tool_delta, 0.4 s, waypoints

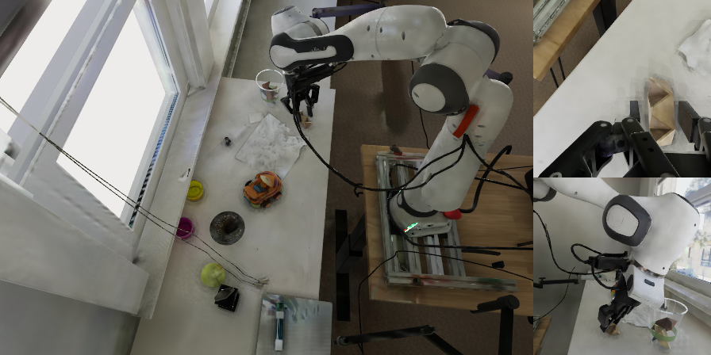R 125 949 717, 24 88 -41, -87 1 -49, 42. Camera 974, 0 89 45, 100 1 0

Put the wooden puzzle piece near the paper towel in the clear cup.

R501502504500500497501
